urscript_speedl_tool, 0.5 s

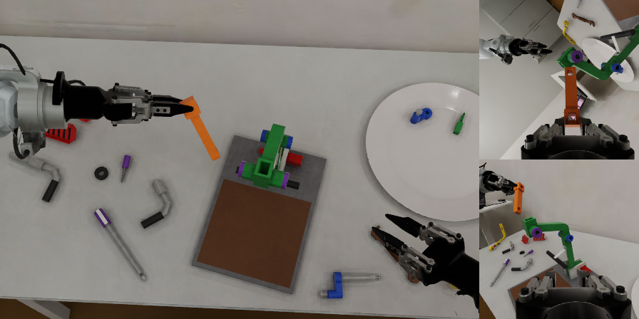R 231 872 287, -68 36 64, 72 16 67, 35. L -83 757 437, 98 17 5, -16 68 71, 24. Camera 1092, 0 91 42, 100 0 0

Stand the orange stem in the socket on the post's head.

speedl(in_tool([0.000, 0.000, 0.000, 0.00, 0.00, 0.00]), a=5) # right
rq_move(151) # right
speedl(in_tool([-0.002, -0.070, 0.065, 0.12, 0.35, 0.63]), a=5) # left
rq_move(255) # left
